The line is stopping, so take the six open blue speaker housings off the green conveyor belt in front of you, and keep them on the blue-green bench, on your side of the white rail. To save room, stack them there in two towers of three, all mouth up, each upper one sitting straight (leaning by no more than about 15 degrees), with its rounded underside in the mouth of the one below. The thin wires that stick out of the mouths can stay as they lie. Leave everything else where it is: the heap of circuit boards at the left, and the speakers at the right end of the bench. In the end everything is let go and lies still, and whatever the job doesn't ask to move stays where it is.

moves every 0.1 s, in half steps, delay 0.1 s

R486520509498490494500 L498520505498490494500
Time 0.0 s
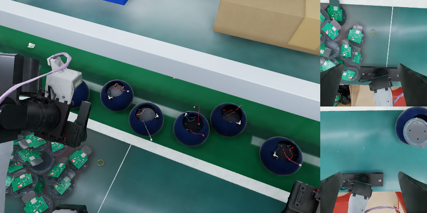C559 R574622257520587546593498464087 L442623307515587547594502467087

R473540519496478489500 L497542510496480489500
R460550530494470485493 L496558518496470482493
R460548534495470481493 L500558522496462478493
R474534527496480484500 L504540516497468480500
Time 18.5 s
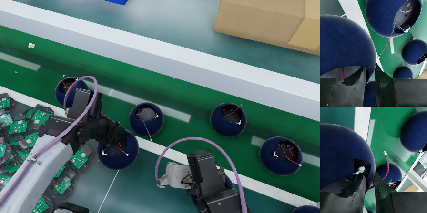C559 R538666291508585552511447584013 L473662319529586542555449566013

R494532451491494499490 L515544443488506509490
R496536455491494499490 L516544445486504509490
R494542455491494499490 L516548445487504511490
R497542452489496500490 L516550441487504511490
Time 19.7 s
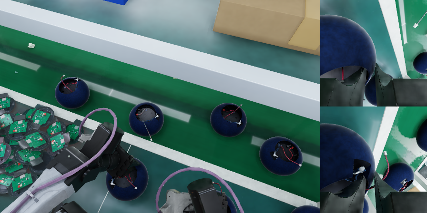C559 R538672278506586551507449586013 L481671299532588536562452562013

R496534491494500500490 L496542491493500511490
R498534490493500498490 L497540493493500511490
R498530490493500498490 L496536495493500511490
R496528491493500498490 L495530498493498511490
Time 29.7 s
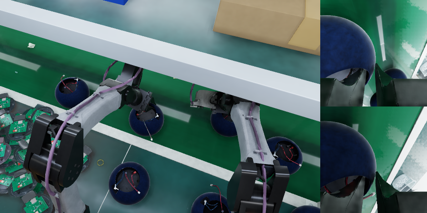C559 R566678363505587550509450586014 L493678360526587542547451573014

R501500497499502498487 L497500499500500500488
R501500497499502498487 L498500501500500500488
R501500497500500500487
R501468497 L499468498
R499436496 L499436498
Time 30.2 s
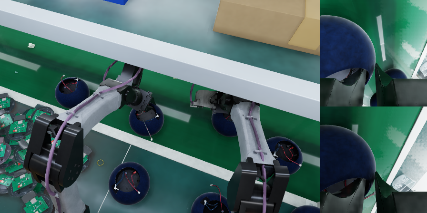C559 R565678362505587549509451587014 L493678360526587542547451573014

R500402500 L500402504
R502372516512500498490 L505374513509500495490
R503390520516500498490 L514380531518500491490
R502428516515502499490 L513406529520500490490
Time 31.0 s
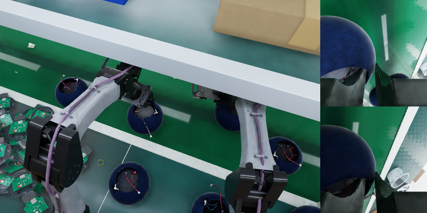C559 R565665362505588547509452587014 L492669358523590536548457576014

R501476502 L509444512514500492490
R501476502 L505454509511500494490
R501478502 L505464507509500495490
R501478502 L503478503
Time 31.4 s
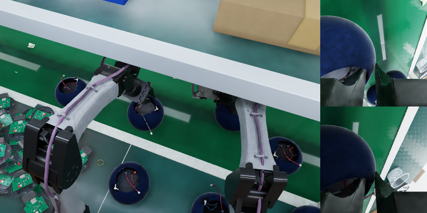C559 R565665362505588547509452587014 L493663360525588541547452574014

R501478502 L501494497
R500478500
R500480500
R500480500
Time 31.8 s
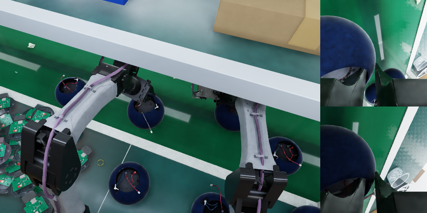C559 R566664362505588548509452587014 L493662360525587542547451573014

R499482498
R499484498
R499488498
R499494498
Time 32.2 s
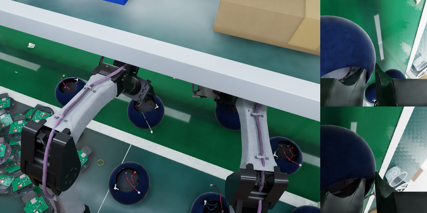C559 R566662362505587549509450586014 L493662360525587542547451574014

hold
hold
hold
R491498471498502501490 L495496481498502501490
R483494442 L490490463498504501490
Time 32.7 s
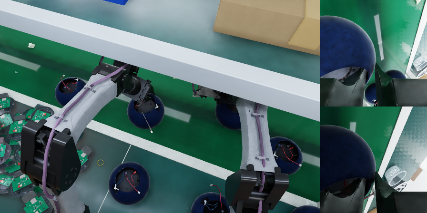C559 R565662362505586550509450586014 L493662360525587542546451573014

R485494437497504503490 L489492459
R483490432497504503490 L487494449496506501490
R476500430495504504490 L486500441495508504490
R470512415491504505490 L485500431491510505490
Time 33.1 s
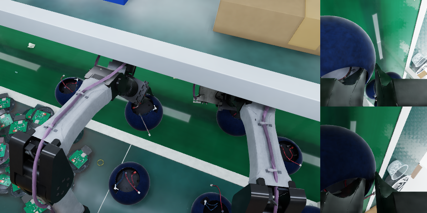C559 R564656351505586551510449585014 L491657353526586544546449573014

R474516442493504505490 L489502449493510505490
R474512442493504505490 L490500450495510504490
R473514435493506505490 L488504445495510504490
R471516417491506505490 L485504431493512505490
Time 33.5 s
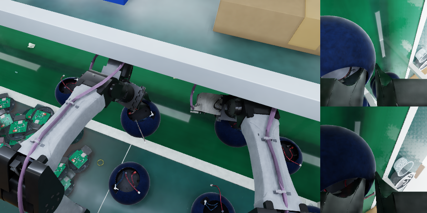C559 R560655340504587550512450586014 L488653345526587542548450572014

R477512440493506505490 L489506449493510505490
R477508440496506506490 L490504450495510504490
R477514432493506505490 L488506445493510505490
R471518417489504506490 L484506434491512505490
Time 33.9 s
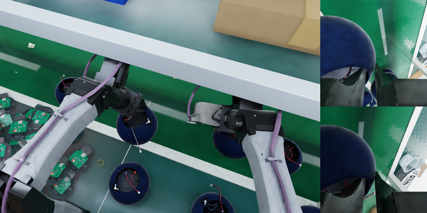C559 R557651329504586551514449585014 L486650337527587542550450571014

R476516441491504505490 L490506450493510505490
R477516438491504505490 L491506452493510505490
R474520431489506504490 L490510444492512507490
R469520418487506505490 L486508435492512507490
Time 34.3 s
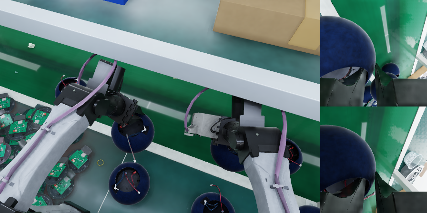C559 R554648318503586551515449585014 L484647329527587540553451570014

R477518440489506504490 L491508452493510505490
R479520439491506504490 L489508455493510505490
R477526432487506505490 L489514449492510507490
R471528417485506506490 L489514436490512508490
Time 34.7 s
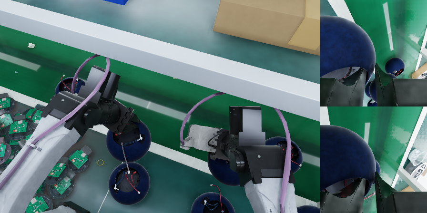C559 R550646307502586551517450585014 L482644321528587540555451568014

R478524442489506504490 L493512453494510507490
R478526442489506504490 L493516453494508507490
R477534432486508503490 L493524447490508508490
R473536416484508504490 L491528435489508511490
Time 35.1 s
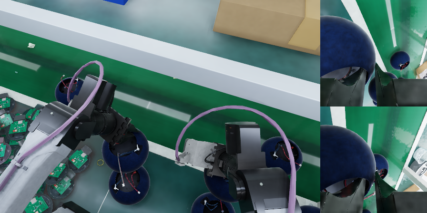C559 R546644296500586551519450585014 L481642311530587538558451565014

R480530441488508502490 L493524458493504509490
R483532444488508502490 L494532466493502509490
R483540444485508501490 L491540471491500510490
R482544441484508502490 L490546467491500510490
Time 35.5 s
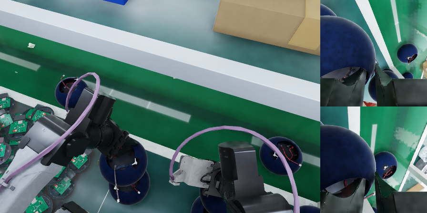C559 R542644286499586551520450584014 L481642303532587537561451562014

R484538451485508501490 L491540471491500510490
R487538460485508501490 L492536478493498509490
R494546472485506499490 L494540489491498510490
R497552482485506499490 L492542496492496512490
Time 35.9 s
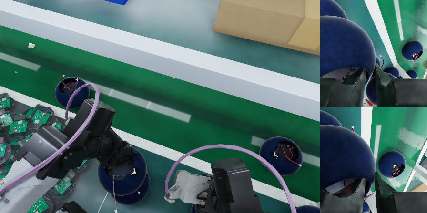C559 R540644279498586551522450584014 L481644298533587536562451562014

R498554488484506497490 L494542502492498512490
R495550493486504497490 L495540504493498509490
R496548495489504498490 L496536506495498508490
R498548494489504498490 L495536504495498508490
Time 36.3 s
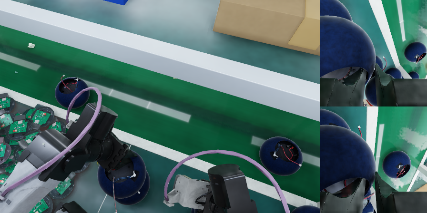C559 R540648277499587550523452584014 L481647298531588535562453563014

R498546494489502498490 L495534504495498508490
R497540497487502499490 L496532506495498508490
R497536497487502499490 L498528505495498508490
R497534497489502498490 L498526505495498508490
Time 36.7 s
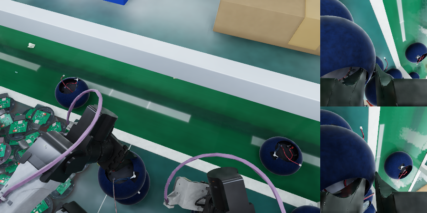C559 R540650277499586550523451584014 L480648298531588535562453563014

R497534497489502498490 L498526505495498508490
R497532499487502499490 L496526506495498508490
R497530499486502497490 L498522505494498507490
R498528501489502498490 L500516504496500506490
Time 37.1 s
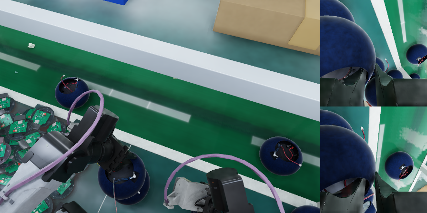C559 R539651277499587549524453585014 L480650298529589535563455563014

R497522499491502499490 L499510503
R499512498 L499504503
R499512498
R499510498
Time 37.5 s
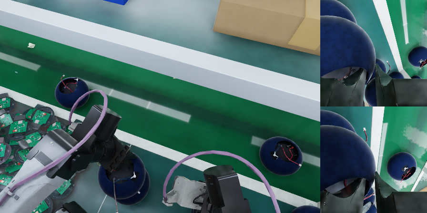C559 R539653277500588547524454586014 L480651298528590534563456564014

R499508496
R499508496
R499506496
R500504496
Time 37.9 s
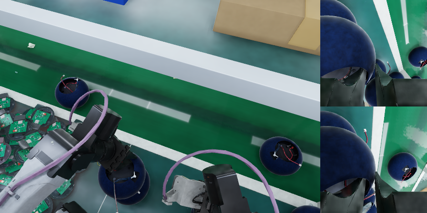C559 R539653277500589546524455586014 L480651298528590534564457564014

R500504496
R501504497
R501504497
R501504497
R501504497
R501504497
R501504497
R501504497
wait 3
R502502499499500498514 L503498501500500500514
R501500502 L503496501500500500506
R501498502499500498515 L503492503500498500522
R497494503501498502505 L504492505500498500515
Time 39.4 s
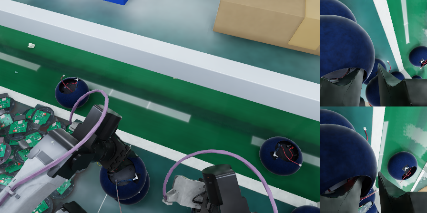C559 R540653277501588547524454586026 L480651298528590533564457564026

R497486503501498502511 L498474501502498499514
R494482500499498503510 L493460494500498500505
R492470495500498504510 L492434495
R491456493502498506506 L492418496
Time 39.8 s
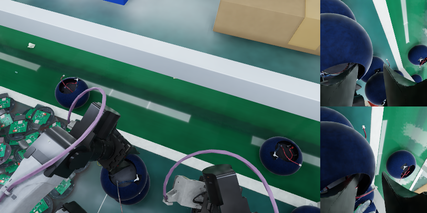C559 R541653276503589545523455587038 L480646297528590533564457564040

R489452498505500507500 L496428500
R488434507509500507500 L479456525504492499500
R487414516514500508500 L460482547502484499500
R486404520518500508500 L450494553498482501500
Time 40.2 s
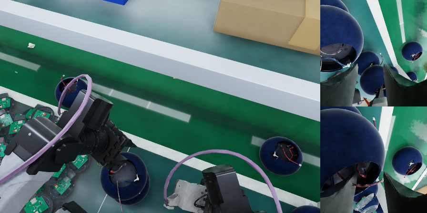C559 R541649273504592539523462589041 L477637301526589536559455567040

R503422531518500508500 L452502554497484499500
R519440540517502506500 L453506556499486498500
R534452545517502504500 L452512561501484497500
R526456540516498503500 L467512542501490497500
